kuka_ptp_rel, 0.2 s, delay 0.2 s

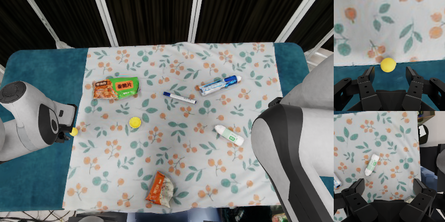R joints 0 -40 0 -153 -1 112 46, 328 -256 310, -3 -2 -100, -100 1 3, 85. L joints 6 5 15 -158 -5 162 70, 365 397 64, 1 0 -100, -100 -1 -1, 56. Camera 152 -3 879, 37 3 -93, 9 -100 0

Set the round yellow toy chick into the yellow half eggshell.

L: PTP_REL {A1 0.22, A2 1.07, A3 -0.49, A4 0.20, A5 -1.18, A6 0.85, A7 0.87}
L: GRIP(56.3)
